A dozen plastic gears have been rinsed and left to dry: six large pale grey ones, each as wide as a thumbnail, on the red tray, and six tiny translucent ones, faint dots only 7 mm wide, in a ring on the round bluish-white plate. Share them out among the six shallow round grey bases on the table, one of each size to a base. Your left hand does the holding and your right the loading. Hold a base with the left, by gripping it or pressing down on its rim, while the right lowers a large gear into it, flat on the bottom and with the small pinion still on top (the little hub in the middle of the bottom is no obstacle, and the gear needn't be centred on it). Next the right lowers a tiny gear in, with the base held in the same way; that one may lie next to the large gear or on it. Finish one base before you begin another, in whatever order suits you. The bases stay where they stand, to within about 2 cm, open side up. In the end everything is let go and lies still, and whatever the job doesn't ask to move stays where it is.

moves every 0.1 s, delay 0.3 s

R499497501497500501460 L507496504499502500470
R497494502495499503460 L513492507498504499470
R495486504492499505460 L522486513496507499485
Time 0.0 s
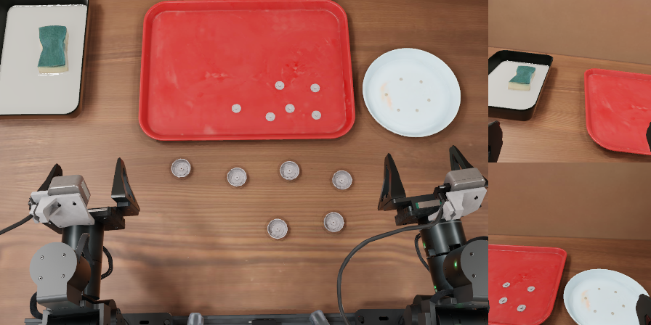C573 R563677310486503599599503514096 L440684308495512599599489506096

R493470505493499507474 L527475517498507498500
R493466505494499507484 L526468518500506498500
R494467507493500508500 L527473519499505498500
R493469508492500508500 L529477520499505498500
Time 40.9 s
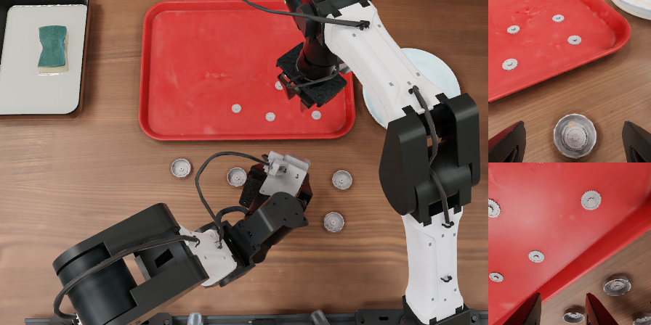C573 R522707343486598489564501423030 L518715315538549578589502455065

R517511525502531493500 L523488498501527499500
R518512525502531492500 L525487498502528498500
R518513525502531492500 L526486498503529497500
R519517525502531492500 L527486498503529497500
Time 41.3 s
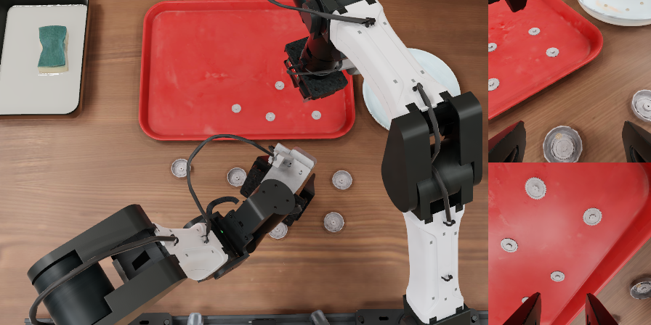C573 R524707348488599495540501408030 L522713315551550570580501440065

R519521524502531492500 L526490497502529498500
R519527521501527493500 L524494496501530499500
R517531518499522493500 L523495495501530499500
R516533513497515493500 L523494495502530499500
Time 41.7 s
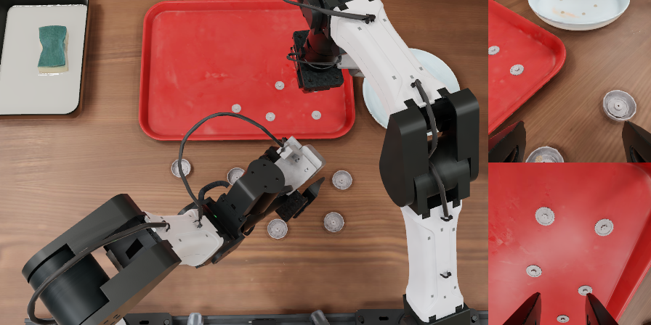C573 R526709353492600501513502401030 L527711315568550554562500422065

R514534511497510494500 L523492494502530498500
R512525510499507495500 L522492495502530497500
R512516509500505496500 L521491496503529497500
R512511507499503496500 L520494496503529496500
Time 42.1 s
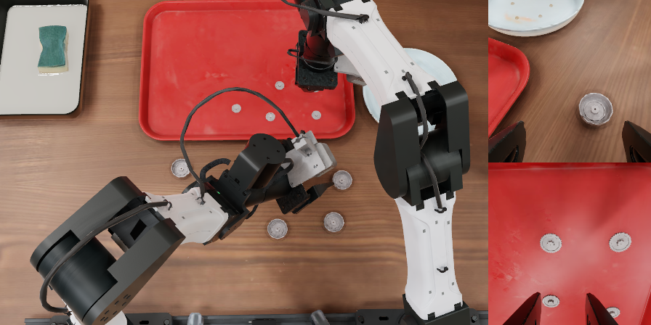C573 R528716356496600501495500400030 L533712314579552532539498408065

R512511506499503496500 L519496496503528496500
R512511506499502496500 L515500497503523496500
R512511506499502496500 L512502498504518495500
R512511506499502496500 L508501500504513495500
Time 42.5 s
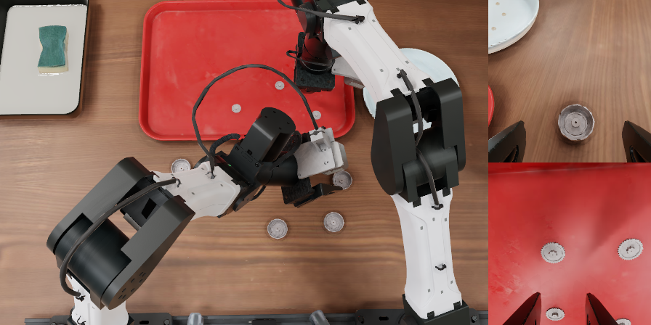C573 R528718357496600501492501400030 L538713313584553508512496401065

R512511506499502496500 L505502502502509496500
R512511506499502496500 L503502503502505497500
R512511506499502496500 L502503504501503498500
R512511506499502496500 L502504505501502498500
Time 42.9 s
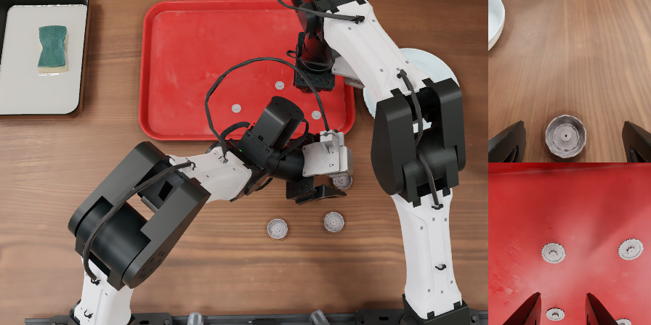C573 R528718357497600501492501400030 L542715311586551494495497400065

R510509505499502497500 L502505505501502498500
R506504503 L502502506501502498500
R502500502 L502498506501501498500
L503495507502501497500
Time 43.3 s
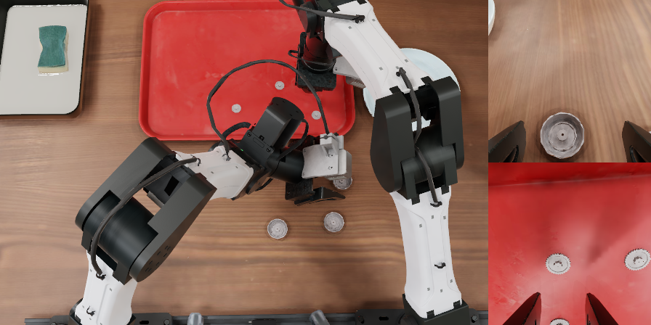C573 R530721358498600500491500400030 L542718310585551492492497400065

L502494507502501497500
L502495507
L502495506
L502496506
